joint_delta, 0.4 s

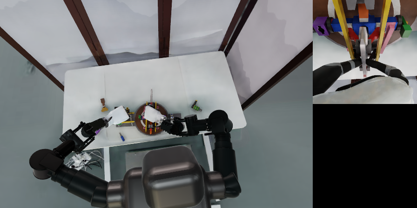R joints 79 -7 -18 85 -129 5 -29, 429 40 108, 52 -7 -85, 13 99 0, 5, tips -28 137 180, -33 160 188, -34 130 137, -57 133 135, -75 133 133. L joints -82 61 16 -101 109 12 -15, 373 183 174, -1 -15 -99, 29 -95 14, 21, tips 47 131 181, 53 167 189, 48 129 136, 70 130 131, 89 132 128. Camera 40 19 1244, 36 -2 -93, -8 -100 -2

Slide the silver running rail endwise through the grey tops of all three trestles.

R495498498535499518474495t500500500i500500500 L500500500500500500500502t500500500i500500500r500500500
